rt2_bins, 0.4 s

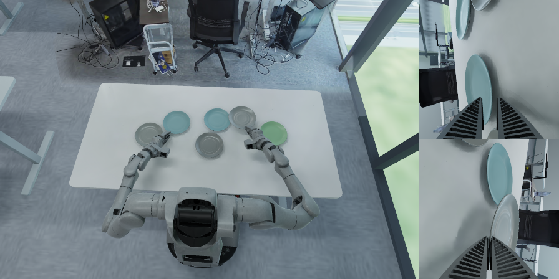R 621 -259 67, 78 34 -52, 48 21 85, 4. L 562 249 37, 81 -31 -49, -46 17 -87, 24. Camera -178 -42 1416, 46 1 -89, 5 -100 1

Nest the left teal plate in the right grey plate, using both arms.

0 72 188 131 125 134 162 255 145 122 121 128 128 128 200
